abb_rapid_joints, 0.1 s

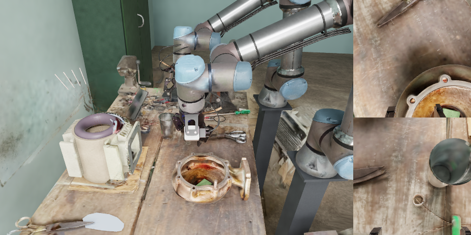R joints 91 -80 113 -125 -80 99, 506 -59 132, 4 17 -98, 99 -12 1, 87. L joints 86 -85 110 -112 -106 -58, 479 283 170, -8 -26 -96, -83 55 -9, 46. Camera 555 996 713, -2 -84 -53, -100 3 0
T_ROB_R: MoveAbsJ [91.5,-80.4,113.2,-125.3,-79.7,99.3], vmax, fine, tool0;
T_ROB_R: g_MoveTo 86.9;
T_ROB_L: MoveAbsJ [86.3,-84.6,110.5,-112.0,-105.9,-57.7], vmax, fine, tool0;
T_ROB_L: g_MoveTo 45.9;

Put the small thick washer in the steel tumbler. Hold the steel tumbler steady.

T_ROB_R: MoveAbsJ [78.1,-78.8,117.8,-131.2,-72.7,97.7], vmax, fine, tool0;
T_ROB_R: g_MoveTo 87.6;
T_ROB_L: MoveAbsJ [84.2,-76.3,105.4,-116.8,-124.5,-77.1], vmax, fine, tool0;
T_ROB_L: g_MoveTo 46.5;
